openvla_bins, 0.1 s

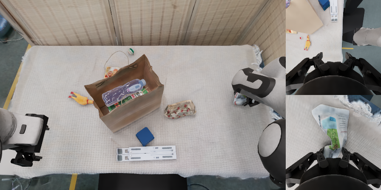R 510 16 909, 0 39 92, 44 83 -35, 60. L -327 156 567, 2 42 91, -2 91 -42, 85. Camera 871, -1 -39 -92

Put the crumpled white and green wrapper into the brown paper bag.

128 128 128 128 128 128 61 128 128 128 128 128 128 255
